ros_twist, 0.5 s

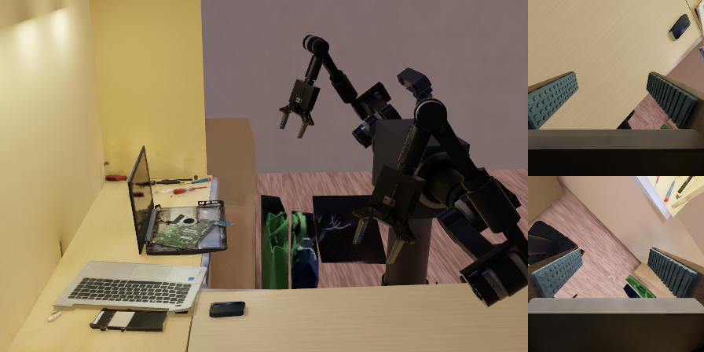R 357 -502 207, 33 1 -94, 60 -77 20, 84. L 352 495 200, 31 2 -95, 61 -77 18, 84. Base. Camera 774 1653 832, -14 -93 -34, -99 14 0

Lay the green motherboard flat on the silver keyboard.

right_twist: {linear: {x: 0.075, y: 0.027, z: 0.003}, angular: {x: 0.06, y: 0.03, z: -0.28}}
right_gripper: {position: 0.084}
left_twist: {linear: {x: 0.000, y: 0.000, z: 0.000}, angular: {x: 0.00, y: 0.00, z: 0.00}}
left_gripper: {position: 0.084}
cmd_vel: {linear: {x: 0.000, y: 0.000}, angular: {z: -0.004}}
